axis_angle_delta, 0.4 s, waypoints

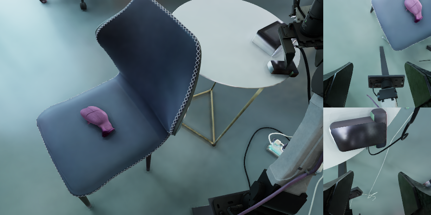R 341 -523 758, -3 -28 -96, -23 -93 28, 76. L 280 332 899, 45 -1 -89, 0 -100 1, 87. Camera 31 -6 1162, 47 -16 -87, -19 -98 8

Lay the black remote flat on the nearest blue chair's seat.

right position: 0.8 0.3 0.2; rotation: 0.12 0.17 0.98 37.4; gripper: 7.6
